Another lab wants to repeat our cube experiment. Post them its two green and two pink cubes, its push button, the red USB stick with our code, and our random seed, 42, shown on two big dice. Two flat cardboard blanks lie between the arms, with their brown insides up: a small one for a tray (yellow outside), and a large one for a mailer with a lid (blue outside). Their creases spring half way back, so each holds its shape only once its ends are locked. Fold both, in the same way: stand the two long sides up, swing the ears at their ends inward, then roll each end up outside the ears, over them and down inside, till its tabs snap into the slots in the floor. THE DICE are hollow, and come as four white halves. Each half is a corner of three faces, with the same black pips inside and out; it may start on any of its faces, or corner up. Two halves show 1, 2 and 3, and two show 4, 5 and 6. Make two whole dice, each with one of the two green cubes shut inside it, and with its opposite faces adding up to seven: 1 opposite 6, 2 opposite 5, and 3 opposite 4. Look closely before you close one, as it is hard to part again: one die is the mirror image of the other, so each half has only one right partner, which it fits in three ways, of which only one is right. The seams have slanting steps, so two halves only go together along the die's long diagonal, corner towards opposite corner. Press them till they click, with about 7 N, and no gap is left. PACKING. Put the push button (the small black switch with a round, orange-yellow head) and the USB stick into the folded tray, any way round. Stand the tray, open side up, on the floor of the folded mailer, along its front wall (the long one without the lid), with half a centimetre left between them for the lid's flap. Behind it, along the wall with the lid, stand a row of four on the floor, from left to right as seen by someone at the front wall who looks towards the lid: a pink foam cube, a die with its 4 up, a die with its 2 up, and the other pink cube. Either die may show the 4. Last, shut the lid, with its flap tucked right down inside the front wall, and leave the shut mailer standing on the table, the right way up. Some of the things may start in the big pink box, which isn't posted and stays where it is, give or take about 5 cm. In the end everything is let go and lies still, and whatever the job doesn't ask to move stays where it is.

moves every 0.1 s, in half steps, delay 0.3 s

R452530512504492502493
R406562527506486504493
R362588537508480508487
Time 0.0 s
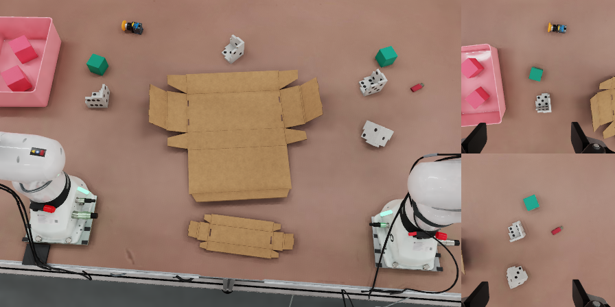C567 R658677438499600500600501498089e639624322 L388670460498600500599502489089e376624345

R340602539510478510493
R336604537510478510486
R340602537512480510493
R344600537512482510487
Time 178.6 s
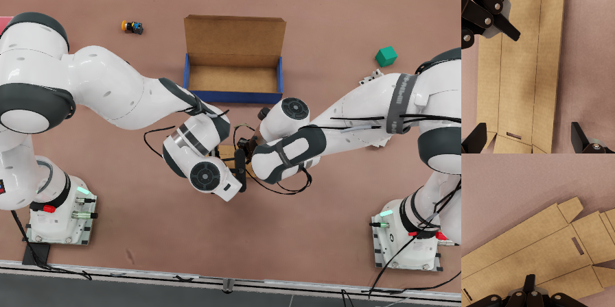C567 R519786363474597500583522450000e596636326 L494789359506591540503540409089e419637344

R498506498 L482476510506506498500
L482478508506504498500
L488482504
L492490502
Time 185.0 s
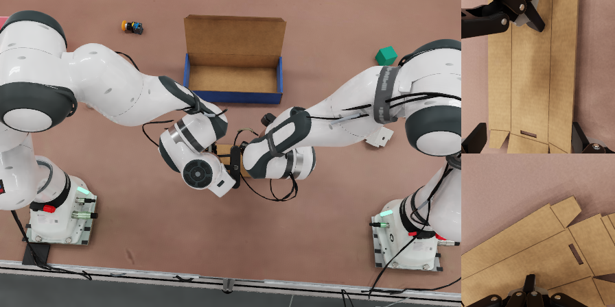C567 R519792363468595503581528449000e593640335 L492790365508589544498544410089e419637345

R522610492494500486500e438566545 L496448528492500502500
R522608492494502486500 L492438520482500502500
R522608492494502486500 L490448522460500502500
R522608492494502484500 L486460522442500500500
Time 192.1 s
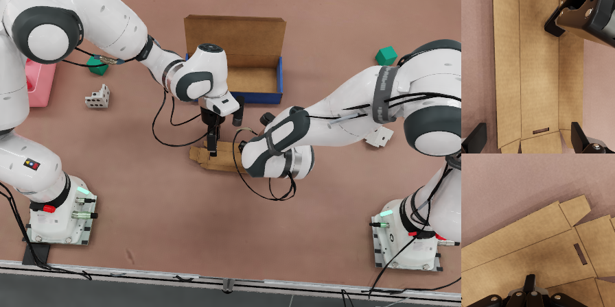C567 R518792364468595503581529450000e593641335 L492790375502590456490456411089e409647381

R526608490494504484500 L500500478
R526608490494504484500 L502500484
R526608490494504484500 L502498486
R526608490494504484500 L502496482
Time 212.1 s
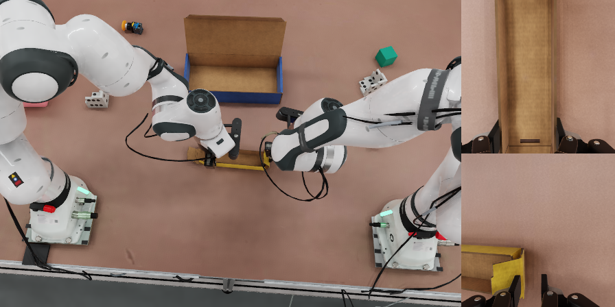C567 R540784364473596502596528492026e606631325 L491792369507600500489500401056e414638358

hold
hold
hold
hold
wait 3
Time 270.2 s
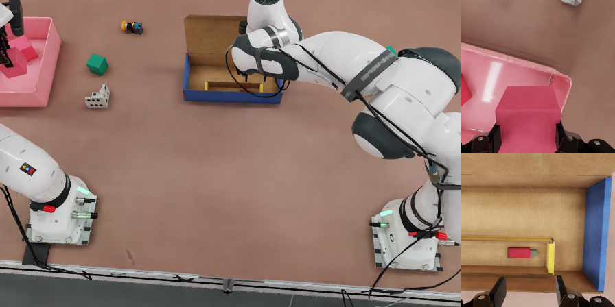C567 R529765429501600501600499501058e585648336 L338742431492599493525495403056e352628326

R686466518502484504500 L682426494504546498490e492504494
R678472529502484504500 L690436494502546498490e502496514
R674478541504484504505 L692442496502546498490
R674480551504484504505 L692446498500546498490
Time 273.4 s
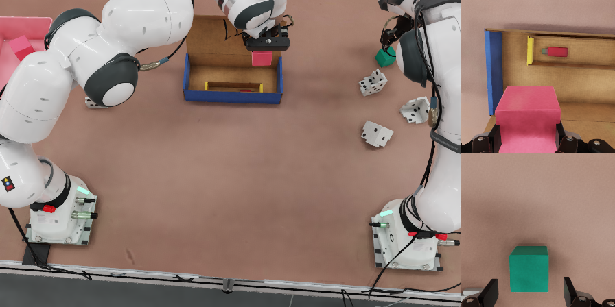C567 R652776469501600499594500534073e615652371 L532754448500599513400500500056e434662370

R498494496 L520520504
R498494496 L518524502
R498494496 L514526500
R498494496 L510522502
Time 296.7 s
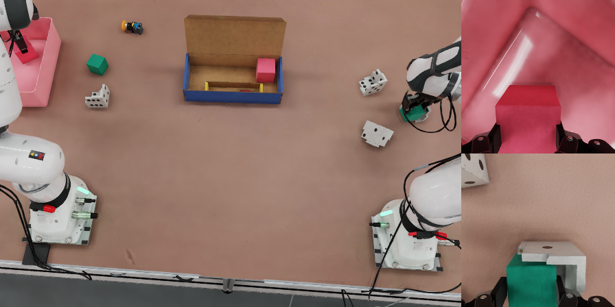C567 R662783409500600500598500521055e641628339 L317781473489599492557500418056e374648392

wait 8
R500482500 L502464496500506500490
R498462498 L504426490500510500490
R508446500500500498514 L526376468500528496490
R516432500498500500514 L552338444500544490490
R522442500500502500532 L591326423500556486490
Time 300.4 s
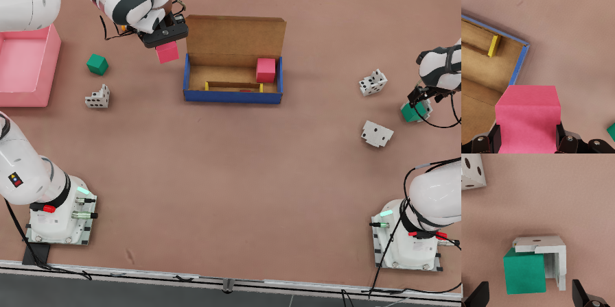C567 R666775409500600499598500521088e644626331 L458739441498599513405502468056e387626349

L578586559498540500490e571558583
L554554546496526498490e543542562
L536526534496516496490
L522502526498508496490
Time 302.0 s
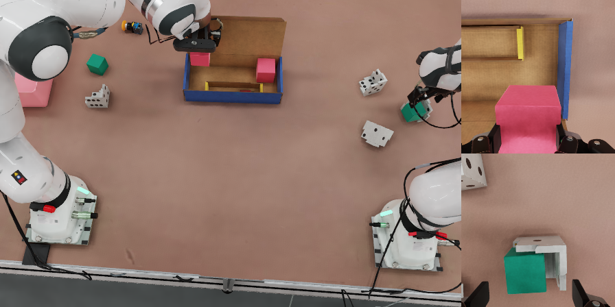C567 R665775409500600500598500521088e644626330 L481760452500599515400499505056e407638367

hold
R502516502 L498528498
R506530504 L498556500
R506542504 L498578500
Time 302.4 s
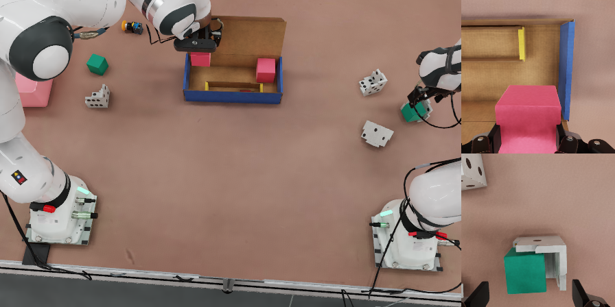C567 R665775409500600500598500521088e644626330 L481760452500599514400500504056e407638367

R506552502 L498588504
R506552504 L498578504
R504556506 L494564504
R502554508 L494546506
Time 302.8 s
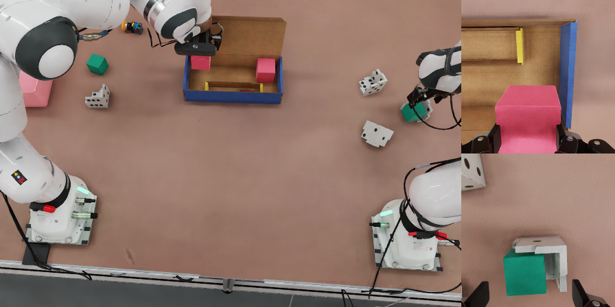C567 R666776409500600501598500520088e644626331 L481766452500599513400499505056e409640369

R498550510 L492534506
R498544510 L492524506
R500534510 L492520506
R500526512 L492518504
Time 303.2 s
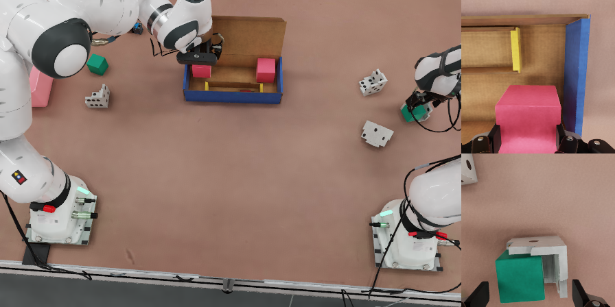C567 R666780409500600501598500519088e643627336 L481776452500599512400499505056e412644372

R500520512 L492520504
R500518514 L492522504
R500518514 L492522504
R500518514 L492518504
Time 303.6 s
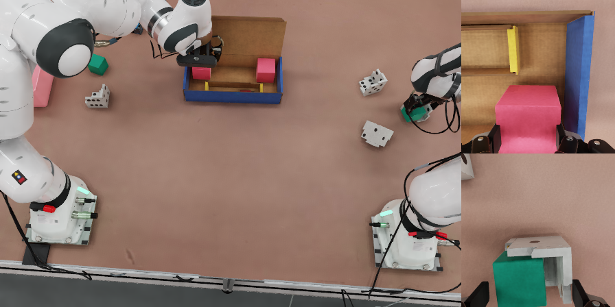C567 R666784408500600500598499520088e642628340 L481779452500599512400499505056e414645374

R502518512 L492512504
R504514510 L492506504
R506510506 L494502504
R504504502 L494500504
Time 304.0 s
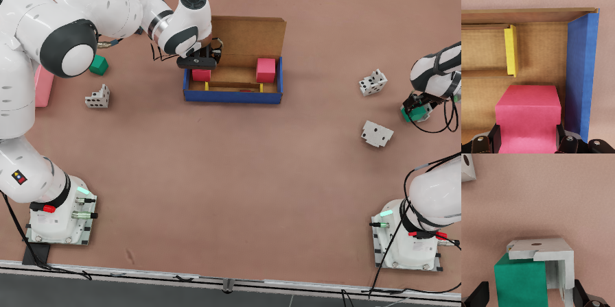C567 R666784409500600501598500520088e642628340 L481782452500599512400499505056e414646374

L494502502
R500494498 L492502498
R500492498 L494502496
R498492498 L496500496
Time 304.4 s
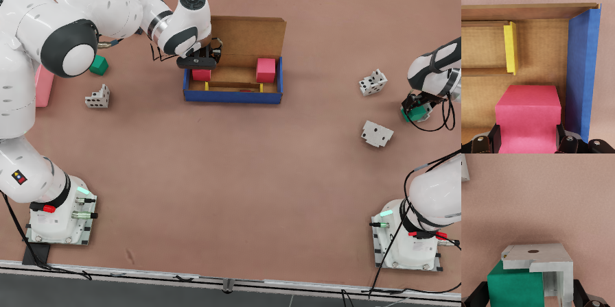C567 R666787410501600499598500521088e641630344 L481782453501599513400500505056e414646375

R498492498 L498496498
R496494498 L498496498
R496494498 L498496498
R496494498 L498496498
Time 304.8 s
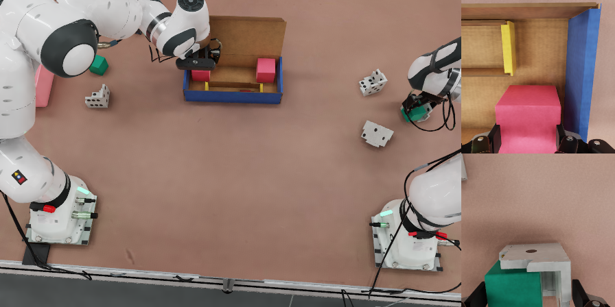C567 R667787410501600499598500521088e641630345 L480783453501599514400500504056e414646375

R496494498 L498496498
R496494498 L498496498
R496494496 L498496498
R496496496 L498496498
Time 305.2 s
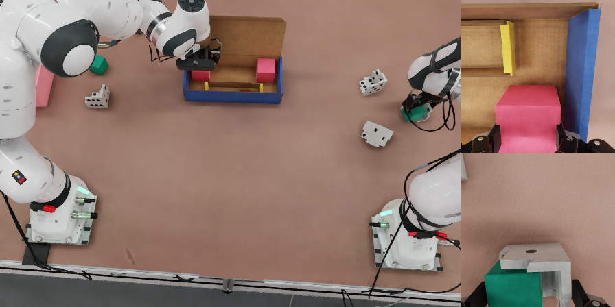C567 R667787410501600499598499521088e641630345 L480783453501599514400500504056e414646375

R498498494 L498496498
R498500492 L498496498
R498502492 L498496498
R498500496
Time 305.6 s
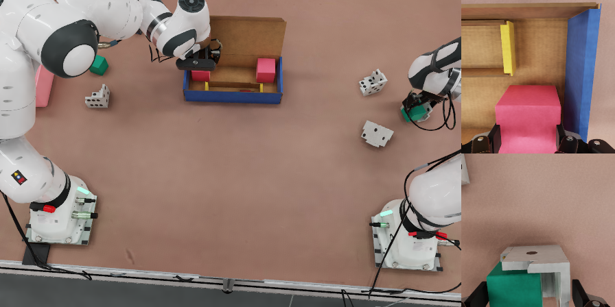C567 R666786411501600500598499521088e641630344 L480783453500599514400500504056e415646375

R500500498
hold
R500500500500500500460 L500500500500498500514
R500500500500500500460 L500500500500498500511
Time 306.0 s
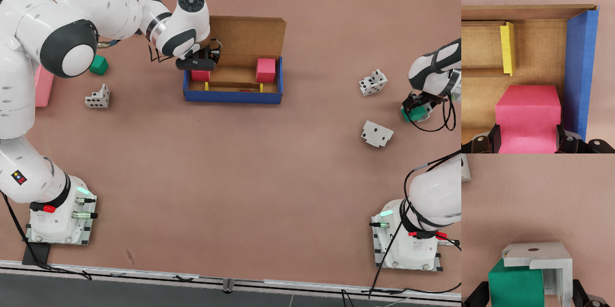C567 R666786410500600500598500521088e641629343 L480782453501599514400500504056e414646374

R500500500500500500460 L500500500500500500511
R500500500500500500460 L500500500500500500508
R500502500500500500460
R500502500500500500460
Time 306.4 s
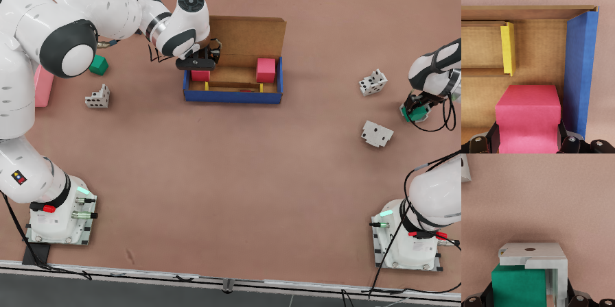C567 R666786410500600500598500521064e641629343 L480782453501599514400500504064e414646374

R500502502500500500460
hold
hold
hold
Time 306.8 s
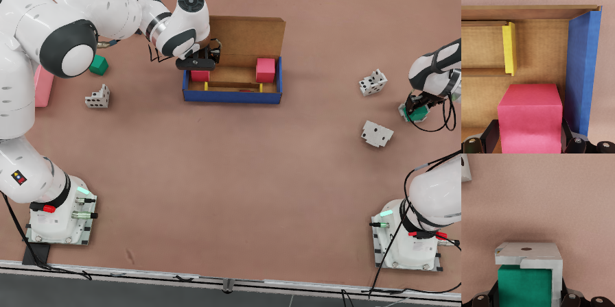C567 R666786410500600500598500521059e641629343 L480782453501599514400500504067e414646374

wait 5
R502500502500500500521 L502474496
R502500502500500500521 L502446494
R502500502500500500521 L496422466498478496500
R502500502500500500513 L487406436496456494500
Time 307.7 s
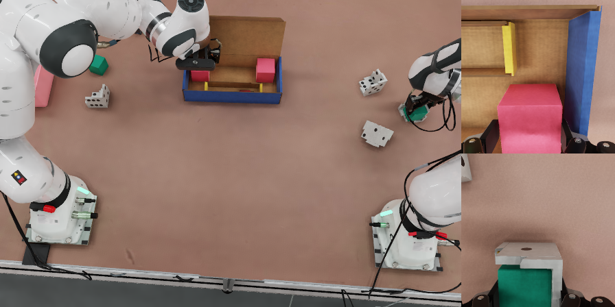C567 R666786410500600500598500521059e641629343 L480782453501599514400500504067e414645374

L469404408496432490505
L455408390494420488505
L429416401494412486507
L409422417492410486500
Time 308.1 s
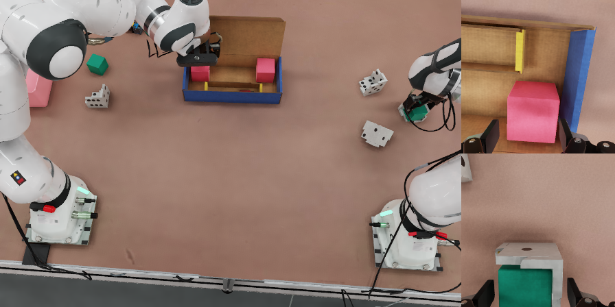C567 R666786410500600500598500521080e641629343 L479772449500599514400501491067e410641369

L388434453492408486505
L378444483492408484500
L376460515494406484505
L380472537494406484500
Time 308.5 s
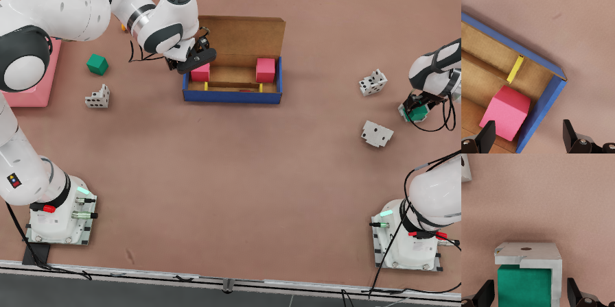C567 R666786410500600500598500521080e641629343 L469760437498599513414505449074e400631357

L386486557494406486505
L395496573492406486500
L407506585494406488506
L415512597494406488500
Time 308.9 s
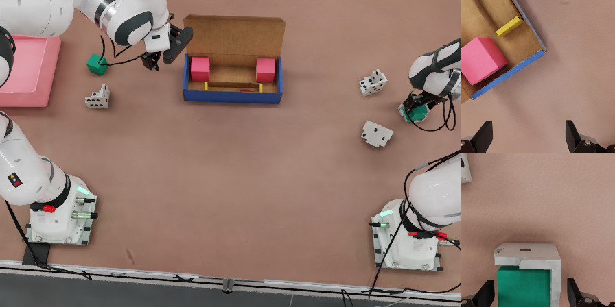C567 R666786410500600500598500521080e641629343 L452754438498599511443508418079e389627351

L427520611494406490505
L435530625494406492500
L443542638494406494500
L449554644494406496500
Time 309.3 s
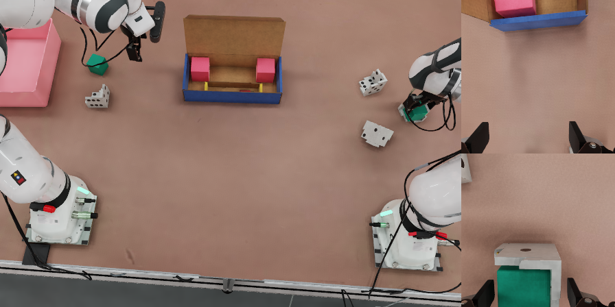C567 R666786410500600500598500521080e641629343 L431754449500600507495507400085e385627353

L457562650494408496500
L463568654494408498500
L471574656494408498500e561594635
L479578656494408498500e555606638
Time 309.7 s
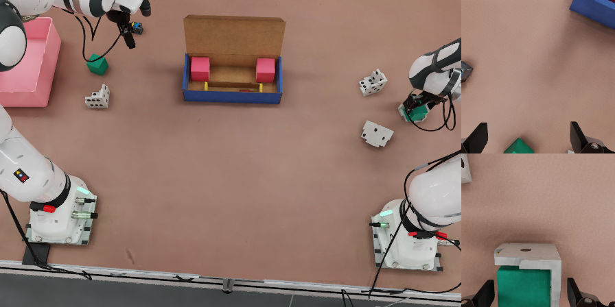C567 R666786410500600500598500521080e641629343 L420757462501600505537505407087e388629361

L491578646494416496500
L501578636494424496500
L511576628496430496500
L515576624496432496500
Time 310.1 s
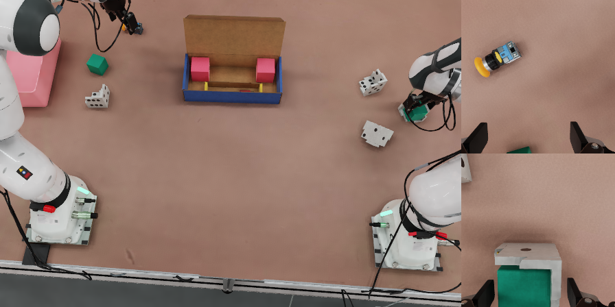C567 R666786410500600500598500521080e641629343 L412765482499600503580503440087e397640377

L517560594498454496500
L515546568498474496500
L514530544498488496500
L514520528498494494500
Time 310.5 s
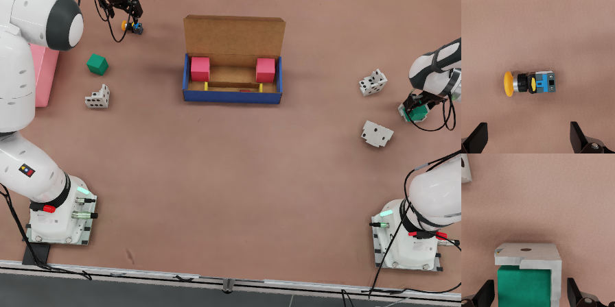C567 R666786410500600500598500521080e641629343 L410772495498600501595502470087e401650389

L512514522498498494500
L510516520500498494500
L508516520
L506516516
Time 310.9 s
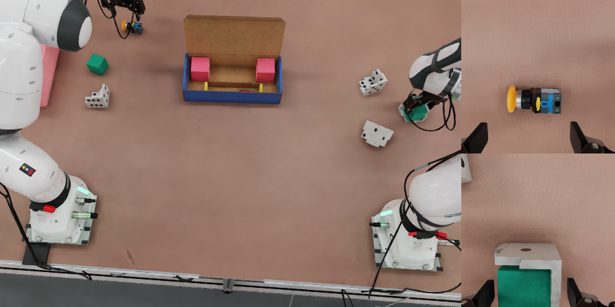C567 R666786410500600500598500521080e641629343 L411776501498600500598502480087e403657394

L506510512
L504504506
hold
L502494498
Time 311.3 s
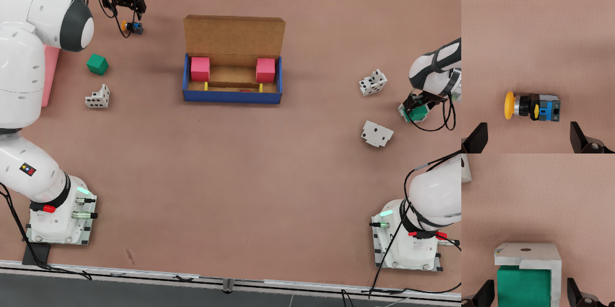C567 R666786410500600500598500521080e641629343 L411778503500600500598500482087e403659395

L500494496
L500496494
L500496494
L502496494
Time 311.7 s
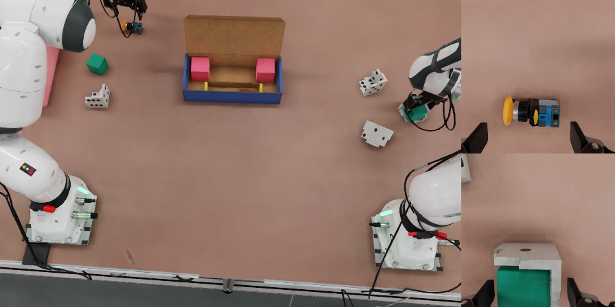C567 R666786410500600500598500521080e641629343 L412779504500600500598500481087e403660396

L502496494
L502496494
L500496494
L500496494
L498496494
L498496494
L498498494
L498500494
L500502496
hold
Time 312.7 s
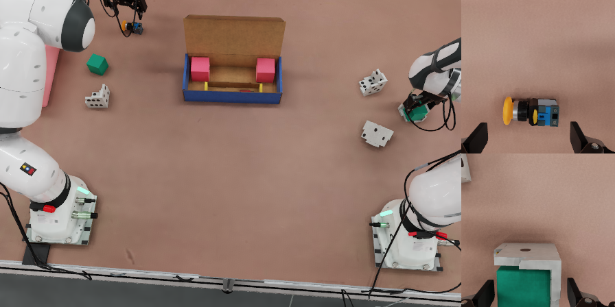C567 R666786410500600500598500521080e641629343 L412778504500600500598500481087e403660396

hold
hold
hold
R500474500 L498518504500504500500
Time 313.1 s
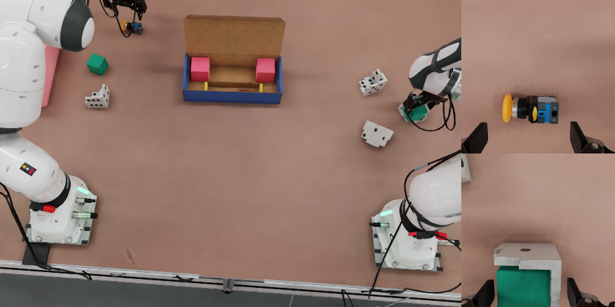C567 R666786410500600500598500521080e641629343 L412778503500600500598499481087e403659396

R500446498 L496538506500506500500
R496414502498484506500 L496550506500506500500
R488388506498472514500 L494560510
R472382524498450526500 L496564514
R466390538500432534500 L498566516
R458416556502422540500 L500566518
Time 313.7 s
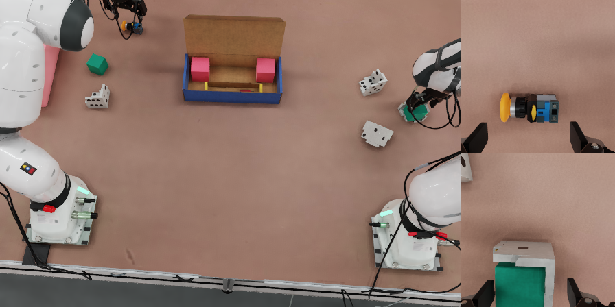C567 R667782411499600498597502525080e642628340 L412781502501600499598499479087e402660396

R453442572504418540500 L500564518
R451472582506418540505 L500548520
R455498590508418540505 L500534520
R459526592510420540505 L500522522
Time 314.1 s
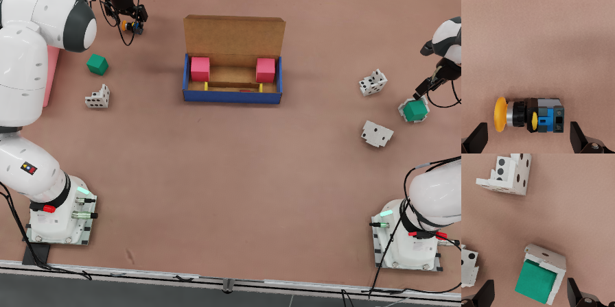C567 R662766416482598495581518556080e644626334 L411788501501600498598499479087e403663398

R463542594512422540500 L502516522
R467558590516424542500 L502514524
R471566586518424544500 L502514522
R477576574524428548500 L502514522
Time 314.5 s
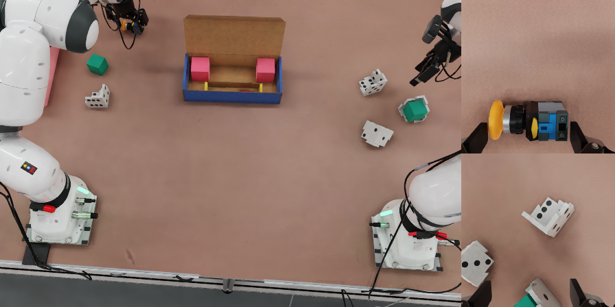C567 R654762428463592490545527585085e642630345 L411791501501600498598499479087e403665399

R481582566526430550500 L500514516
R486592550530434552500 L500510512
R490596540534436554500 L500504506
R496570528524456538500
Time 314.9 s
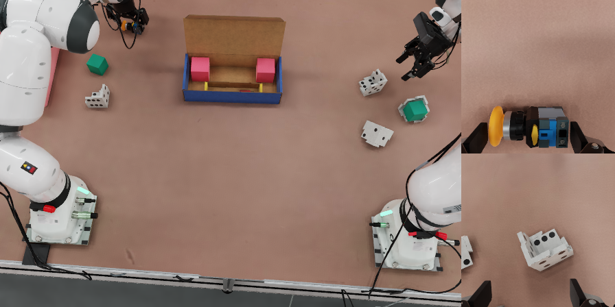C567 R648771440448583483501521598085e644642364 L411792503501600499598499478087e403666400

R502542518512476522500 L498494498
R502512514504490508500 L498494496
R498492510 L498496496
R496484506 L498496494
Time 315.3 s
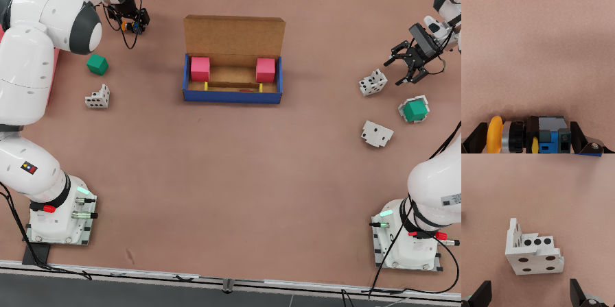C567 R646783444435573478470503595085e651655377 L412794504501600500598499478087e404668401

R498488500 L498496494
R500492496 L498496494
R502494494 L498496494
R502496494 L498496494
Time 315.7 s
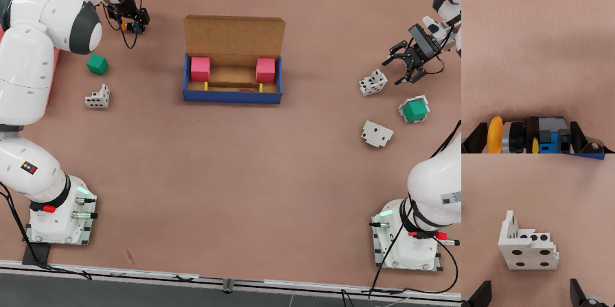C567 R646786446433571477466498594085e653659379 L412794504501600500598499478087e404668401

R502496494 L500496494
R502496494 L500496494
R500496494 L500496494
R500498494 L500496494
R500500492 L500496494
R500500492 L500498494
R500502492 L500498494
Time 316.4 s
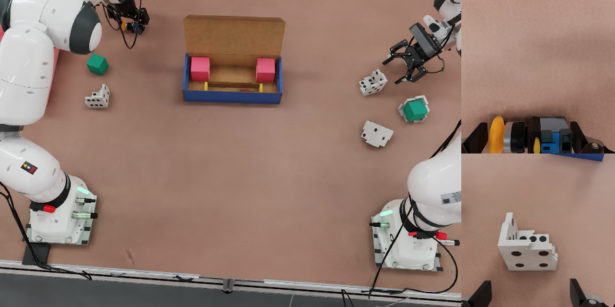C567 R646785447433571477466499594085e653659379 L411794505500600500598500478087e404668401

R500502496 L500500494
R502502498
hold
hold
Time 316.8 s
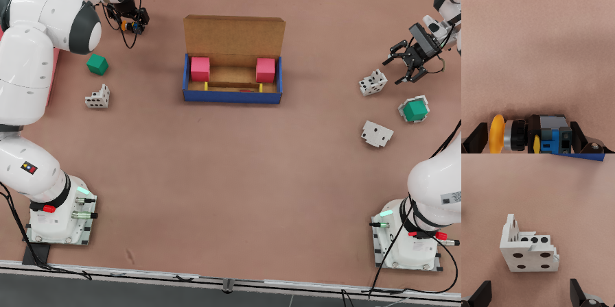C567 R646785446433571476466500594085e653659379 L411793504501600500598499478087e403668401

hold
hold
hold
R486512500 L498500502500500500460
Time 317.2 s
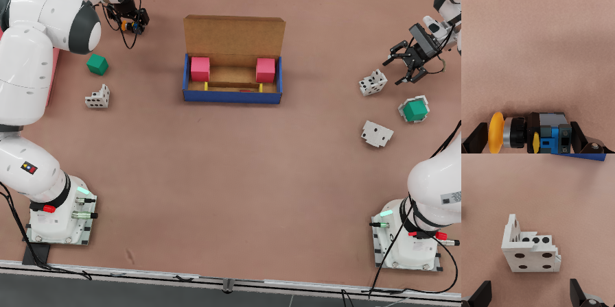C567 R646785445433571476466500594085e653658379 L411793503501600499598499478087e404667400

R474518496 L498500502500500500460
R472520496 L500500502500500500460
R472522494 L500500502500500500460
R476520496 L502504500500500500460
